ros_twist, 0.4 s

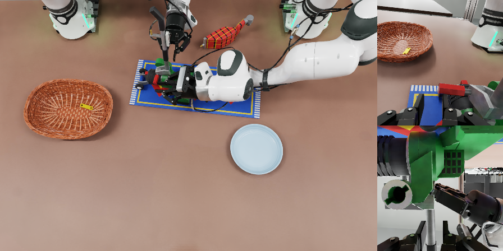R 258 -65 161, 99 -10 -6, 10 99 -1, 26. L 355 -108 101, -24 -88 -41, -97 21 12, 28. Camera 844 27 1039, -33 -2 -94, -2 100 -2

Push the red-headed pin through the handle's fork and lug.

right_twist: {linear: {x: -0.023, y: 0.002, z: 0.000}, angular: {x: 0.01, y: 0.00, z: 0.01}}
right_gripper: {position: 0.026}
left_twist: {linear: {x: 0.001, y: 0.000, z: 0.003}, angular: {x: 0.13, y: 0.48, z: 0.21}}
left_gripper: {position: 0.028}
